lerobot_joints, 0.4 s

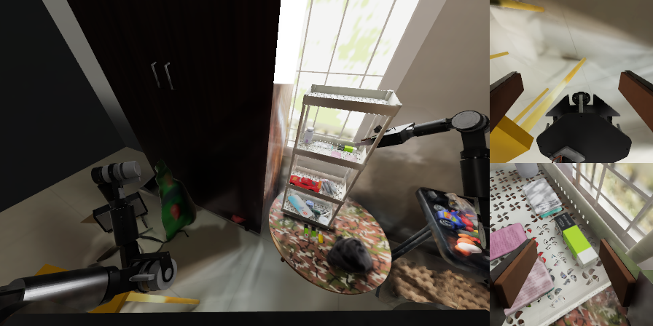R joints 159 -46 -106 -69 71 90 -27, 764 -538 569, 64 42 -64, 55 -84 0, 49. L joints -117 -109 86 -114 33 143 -21, 474 469 335, -10 1 -99, 66 -75 -8, 74. Torso joints 440. Base. Camera 131 0 967, 78 1 -63, 0 -100 -2
{"right_j1.pos": 159.2, "right_j2.pos": -46.1, "right_j3.pos": -106.0, "right_j4.pos": -69.1, "right_j5.pos": 70.8, "right_j6.pos": 90.1, "right_j7.pos": -26.7, "right_grip.pos": 67, "left_j1.pos": -116.7, "left_j2.pos": -109.1, "left_j3.pos": 85.6, "left_j4.pos": -114.3, "left_j5.pos": 32.6, "left_j6.pos": 142.6, "left_j7.pos": -21.4, "left_grip.pos": 100, "t1.pos": 440.0, "forward.pos": 0.0, "left.pos": 0.0, "turn_left.pos": 0.0}

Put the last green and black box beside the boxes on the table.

{"right_j1.pos": 159.2, "right_j2.pos": -48.8, "right_j3.pos": -103.7, "right_j4.pos": -68.0, "right_j5.pos": 67.6, "right_j6.pos": 91.0, "right_j7.pos": -27.6, "right_grip.pos": 68, "left_j1.pos": -116.7, "left_j2.pos": -109.1, "left_j3.pos": 85.6, "left_j4.pos": -114.3, "left_j5.pos": 32.6, "left_j6.pos": 142.6, "left_j7.pos": -21.4, "left_grip.pos": 100, "t1.pos": 440.0, "forward.pos": 0.0, "left.pos": 0.0, "turn_left.pos": 0.2}
